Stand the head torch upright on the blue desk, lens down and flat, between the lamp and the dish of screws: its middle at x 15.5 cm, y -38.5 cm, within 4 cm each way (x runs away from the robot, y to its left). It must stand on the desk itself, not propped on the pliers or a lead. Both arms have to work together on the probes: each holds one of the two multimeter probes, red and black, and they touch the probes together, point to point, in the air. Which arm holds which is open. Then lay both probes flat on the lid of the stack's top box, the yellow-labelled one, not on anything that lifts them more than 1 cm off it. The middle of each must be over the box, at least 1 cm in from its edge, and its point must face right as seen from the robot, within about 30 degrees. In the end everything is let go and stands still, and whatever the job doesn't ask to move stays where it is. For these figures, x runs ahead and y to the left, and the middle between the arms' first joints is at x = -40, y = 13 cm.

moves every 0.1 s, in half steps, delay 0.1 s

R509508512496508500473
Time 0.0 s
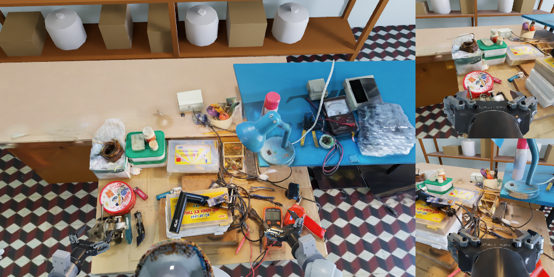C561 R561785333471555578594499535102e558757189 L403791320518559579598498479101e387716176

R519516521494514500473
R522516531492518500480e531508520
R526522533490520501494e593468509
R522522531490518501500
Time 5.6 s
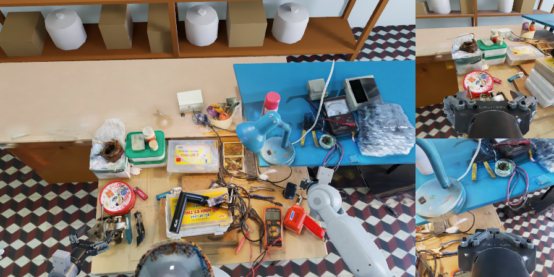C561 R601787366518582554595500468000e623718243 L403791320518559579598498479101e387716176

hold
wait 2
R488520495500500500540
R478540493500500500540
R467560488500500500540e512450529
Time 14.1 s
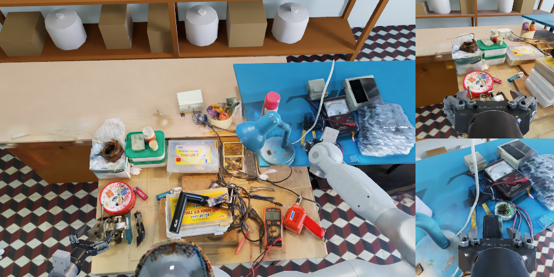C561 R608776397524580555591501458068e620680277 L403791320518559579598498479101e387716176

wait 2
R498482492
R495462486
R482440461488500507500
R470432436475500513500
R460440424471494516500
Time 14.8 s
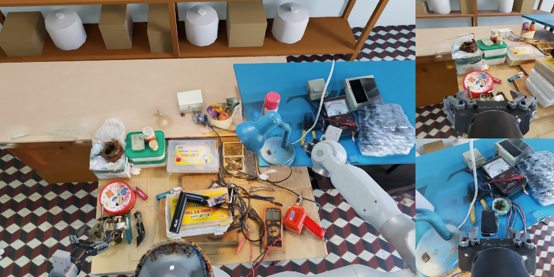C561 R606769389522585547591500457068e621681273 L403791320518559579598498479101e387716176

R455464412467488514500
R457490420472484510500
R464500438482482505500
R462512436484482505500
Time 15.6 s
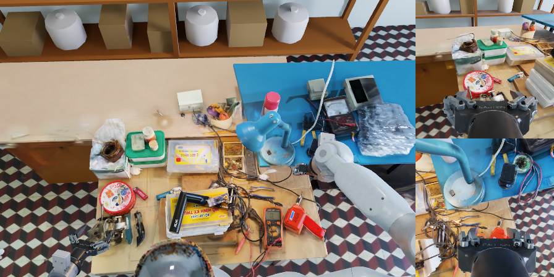C561 R588767359503598521599501483068e609651268 L403791320518559579598498479101e387716176

R440546389476470503500
R432554394476476505500e456464533
R436562397476482503500e459474548
R438574403474490505500
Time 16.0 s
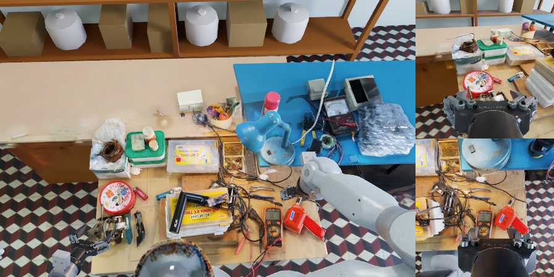C561 R575777339498600506600502502068e598639273 L403791320518559579598498479101e387716176

R437580409474494505500
R441590421478498505500e467520598
R444598429482498505500e464534610
R461612444486498501500
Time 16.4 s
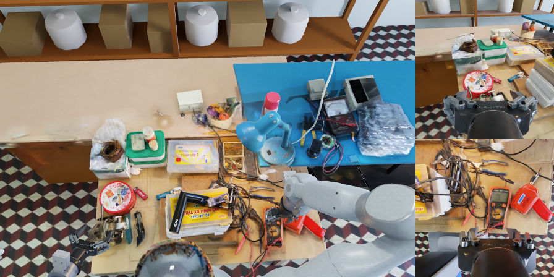C561 R563793323494599491600506505068e594643288 L403791320518559579598498479101e387716176

R468622460492498500500
R479600475
R489570485
R496534498
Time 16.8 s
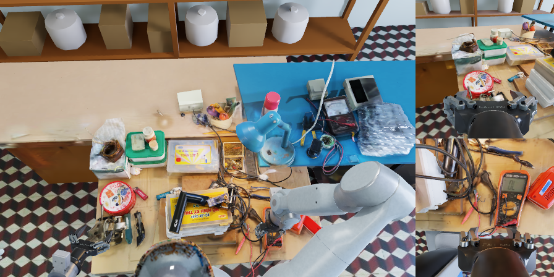C561 R557814315494599486600507505068e592656305 L403791320518559579598498479101e387716176

R500512500e508516504
R500502504e510506495
hold
hold
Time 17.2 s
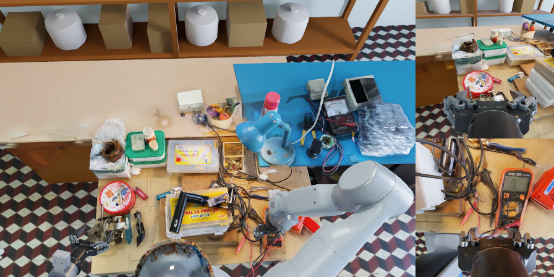C561 R557817315494599486600507505068e593660308 L403791320518559579598498479101e387716176

hold
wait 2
R498504504500504494460
R496510506499506488460
R492516508499508480460
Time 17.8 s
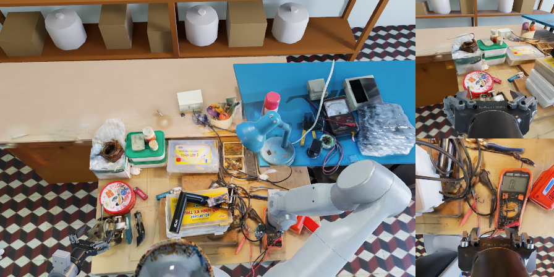C561 R557818316497599486600504503050e592661309 L403791320518559579598498479101e387716176

R492520508501510474476e471534546
R490520509501508476488e482544539
R486520507499508480500
R490526509499508482500
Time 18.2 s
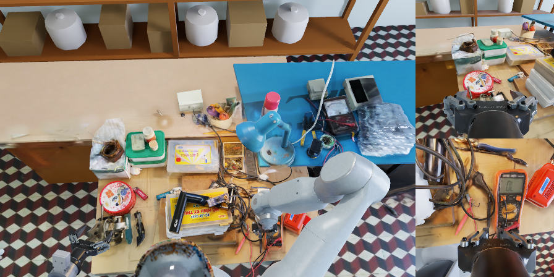C561 R556821317513598486599487496017e587667317 L403791320518559579598498479101e387716176

R494532508499506486500e529578512
R496546500500504494500
R496556500
R502546498e526562497
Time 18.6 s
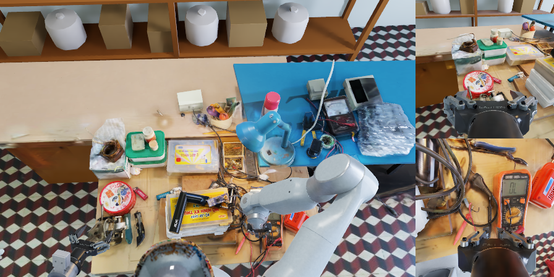C561 R556829319520597485597478493017e588679321 L403791320518559579598498479101e387716176

R502532500e539560484
R498516498
R496504498
hold
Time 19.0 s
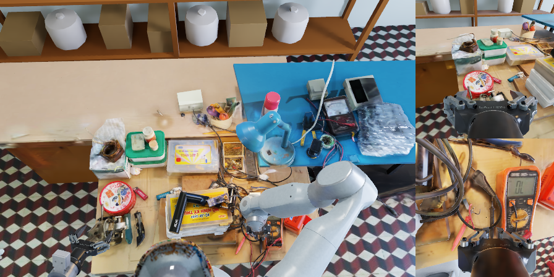C561 R556834318520597485597478494017e592688320 L403791320518559579598498479101e387716176

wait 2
R502504502
R504510502
R504512502e523530485
R504512500e531534480
R504512498
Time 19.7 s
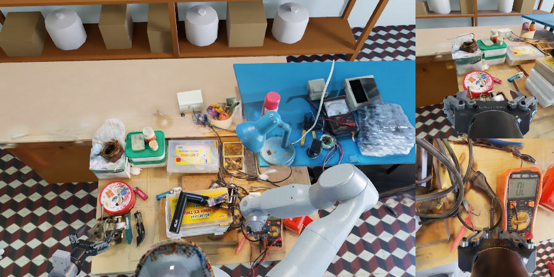C561 R556836319520597485597479494017e594690319 L403791320518559579598498479101e387716176

R504510498
R500500500
R500500500
hold
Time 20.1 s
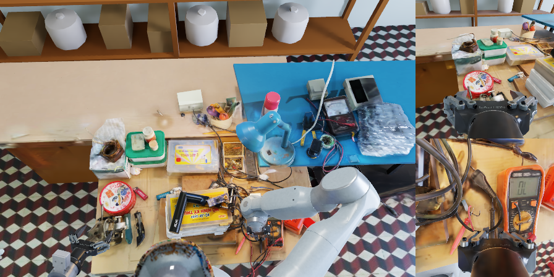C561 R556837319520597485597479493016e595693318 L403791320518559579598498479101e387716176

hold
R500502500500500496500
R500504500500502492500
R500506500e506526498
R500506500e519530485
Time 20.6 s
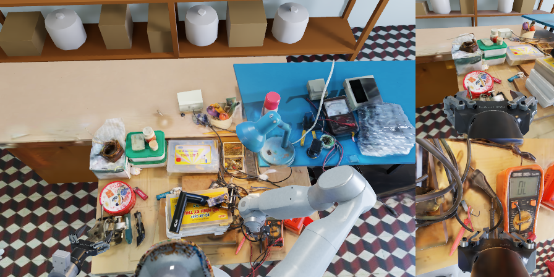C561 R556837319523596485597476493016e594694319 L403791320518559579598498479101e387716176

R500508498
R498508500
R500506500
R498506500e515526485
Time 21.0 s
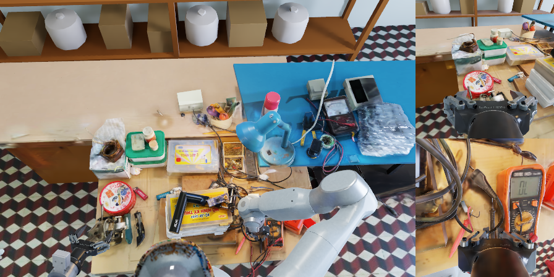C561 R557839319524596485597475492016e596697317 L403791320518559579598498479101e387716176

R500500500
hold
hold
hold
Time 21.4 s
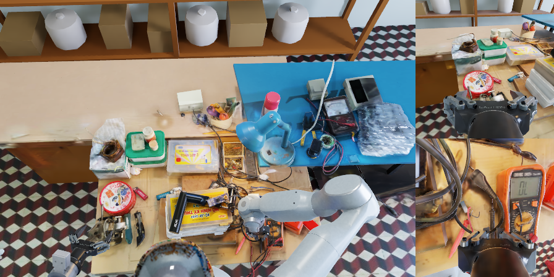C561 R557839319524596485597475493016e599700316 L403791320518559579598498479101e387716176

hold
R500500500500498500485
R500502500500498500485
R500502500500500500492
R500502500500500500492e504510496
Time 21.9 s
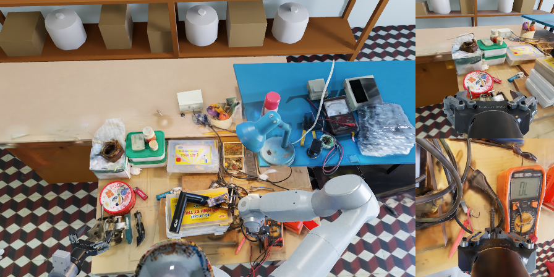C561 R557839319524596485597475493010e599700315 L403791320518559579598498479101e387716176

R500502500500500500492e504510496
R498502498
R500502500
R500500500
